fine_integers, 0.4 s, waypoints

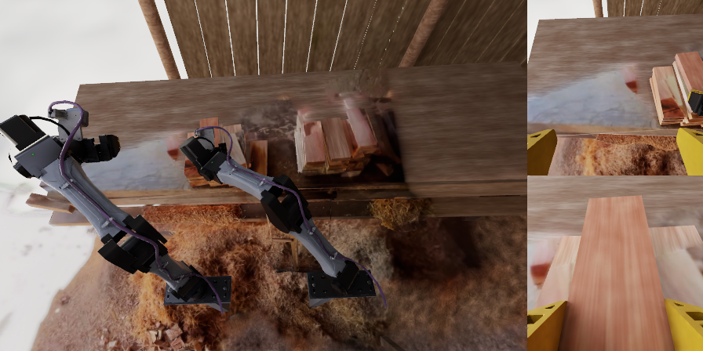R 471 198 134, 83 9 -55, 11 -99 0, 69. L 339 463 361, 76 0 -64, 0 -100 0, 93. Camera -129 11 959, 50 -1 -87, -4 -100 -1
47130,19783,13444,-27143,-1490,-14599,6911,33907,46266,36085,-28461,-47,-13226,9300

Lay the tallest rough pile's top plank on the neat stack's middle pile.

47358,19166,13392,-27212,-1012,-15042,5472,33909,46264,36082,-28462,-72,-13207,9300
